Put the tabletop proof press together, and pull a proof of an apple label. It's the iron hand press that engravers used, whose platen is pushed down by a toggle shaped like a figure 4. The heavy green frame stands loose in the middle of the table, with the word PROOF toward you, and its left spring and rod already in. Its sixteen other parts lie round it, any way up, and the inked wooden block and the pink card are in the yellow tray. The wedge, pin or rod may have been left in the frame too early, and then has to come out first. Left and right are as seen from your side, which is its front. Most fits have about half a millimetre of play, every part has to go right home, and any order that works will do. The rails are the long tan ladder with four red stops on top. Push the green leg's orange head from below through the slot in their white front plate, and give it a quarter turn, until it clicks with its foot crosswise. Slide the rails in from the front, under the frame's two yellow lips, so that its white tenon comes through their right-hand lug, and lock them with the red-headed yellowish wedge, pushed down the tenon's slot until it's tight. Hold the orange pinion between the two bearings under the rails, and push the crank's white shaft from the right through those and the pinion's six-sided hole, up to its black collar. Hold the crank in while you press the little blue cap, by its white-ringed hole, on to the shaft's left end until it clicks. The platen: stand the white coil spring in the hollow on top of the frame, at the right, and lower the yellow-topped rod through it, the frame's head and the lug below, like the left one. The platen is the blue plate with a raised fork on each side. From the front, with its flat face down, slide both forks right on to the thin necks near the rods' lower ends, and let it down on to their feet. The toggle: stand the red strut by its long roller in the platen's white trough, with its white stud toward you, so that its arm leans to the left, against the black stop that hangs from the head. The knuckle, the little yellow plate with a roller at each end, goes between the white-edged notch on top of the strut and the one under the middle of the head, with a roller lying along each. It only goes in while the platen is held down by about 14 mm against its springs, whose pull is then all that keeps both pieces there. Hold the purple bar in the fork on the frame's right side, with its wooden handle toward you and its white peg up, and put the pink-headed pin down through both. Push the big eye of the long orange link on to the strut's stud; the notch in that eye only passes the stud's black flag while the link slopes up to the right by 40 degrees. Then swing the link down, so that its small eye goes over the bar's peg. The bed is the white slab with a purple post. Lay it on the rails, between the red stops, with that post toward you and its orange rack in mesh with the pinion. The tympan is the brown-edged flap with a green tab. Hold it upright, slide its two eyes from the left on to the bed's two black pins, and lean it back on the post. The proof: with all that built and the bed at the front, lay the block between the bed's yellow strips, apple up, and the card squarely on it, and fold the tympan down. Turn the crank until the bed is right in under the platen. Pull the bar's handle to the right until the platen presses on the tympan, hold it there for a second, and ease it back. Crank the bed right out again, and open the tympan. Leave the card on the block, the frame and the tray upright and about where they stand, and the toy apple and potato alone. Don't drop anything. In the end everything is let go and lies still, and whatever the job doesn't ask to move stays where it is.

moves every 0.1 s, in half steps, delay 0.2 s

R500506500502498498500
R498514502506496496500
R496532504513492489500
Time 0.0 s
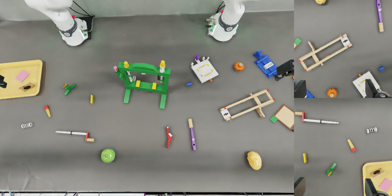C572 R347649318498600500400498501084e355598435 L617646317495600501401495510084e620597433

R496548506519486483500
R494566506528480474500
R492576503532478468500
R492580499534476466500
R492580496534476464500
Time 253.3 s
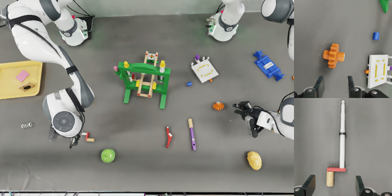C572 R400729284475597503508499600059e377634392 L609734316457573553461432562036e633635388

R496502494 L496524468497516522500
R496502494 L494518474497512520500
R498504494 L491516477495510518500
R500504496 L489516479495506516500
R500504498 L489516483493506516500
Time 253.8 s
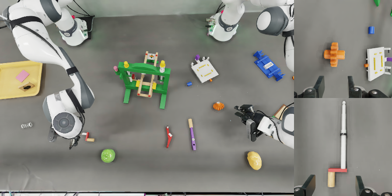C572 R400729284474597503509499600059e377635391 L610735314458569559471428563036e633647383

R500502498 L489516485495506516500
L491516487495504514500
L495512490497500510500
L499506492498500506500
L498500496
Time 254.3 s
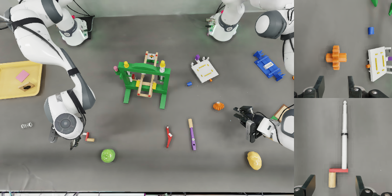C572 R400729283474596503509500600059e378637391 L609737312456568559476428565036e634651382

L498494498
L496492502
L496494502
L496496504
L498496504
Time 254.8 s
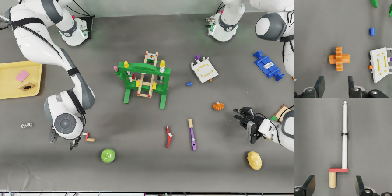C572 R400729283474596503509500600059e378637391 L609737311455568558478428566036e634653381

L498496504
L498496504
L498496504
L498498504
L498500504
L500500504
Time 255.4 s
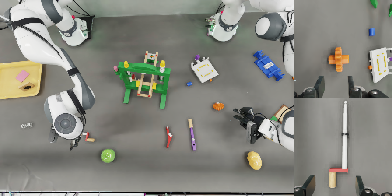C572 R400729283474596503508500600059e378637391 L609737311455568558478428566036e634653381

hold
hold
hold
hold
hold
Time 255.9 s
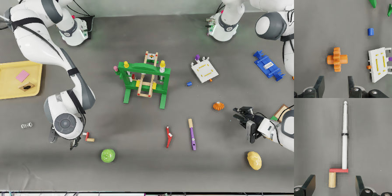C572 R400729283474596503508500600059e378637391 L609737312455567559478428566036e634652382

hold
L496502498
L496502498
L498502498
hold
hold
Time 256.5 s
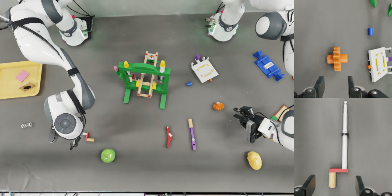C572 R400729283474596503508500600059e378637391 L609737312455567559478428566036e634652382

hold
L494508502
L490514507
L477528521502498500500
L468540532
L461548540
L463546544504500500500
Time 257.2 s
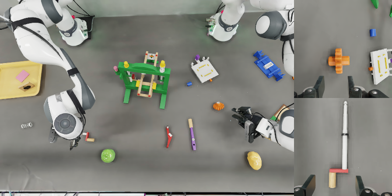C572 R400729283474596503508500600059e378637391 L607740312454568558477428566036e634651382

L467538540
L478522529
L483516521
L485512517
L485512515
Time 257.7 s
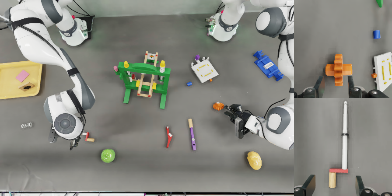C572 R400729283474596503508500600059e378637391 L601748319454566559476427564036e633647383

L485510513
L485510513
L485510511
L487508509
L490506507
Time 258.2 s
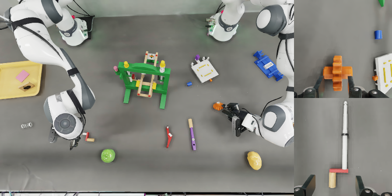C572 R400729283474596503508500600059e378637391 L600751321454566559475427563036e632645383

L490504507
L490502503
L492500503
L492500499
L492498499
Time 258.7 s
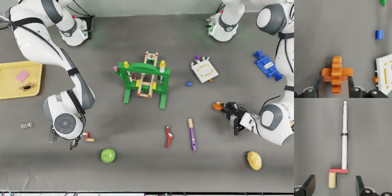C572 R400729283474596503508499600059e378637391 L599753323454566559475427563036e632645384

L492498497
L492498497
L494498498
L494498498
hold
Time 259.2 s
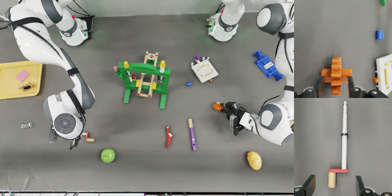C572 R400729283474596503508499600059e378636391 L598753323454567559475427564036e632644384

hold
hold
L502500500500500500464
L502500500500500500464
L502500500500500500465
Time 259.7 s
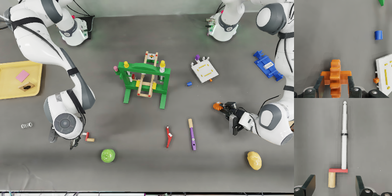C572 R400729283474596503508499600059e378636391 L597752323454567559477427564035e632644384

L502500500500500500481
L502500500500500500485
L502500500500500500485
L502500500500500500485
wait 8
R500510500 L502494502
R500522500 L502486500
R500538500498500500475 L500466504
R500552498498500500475 L500448506
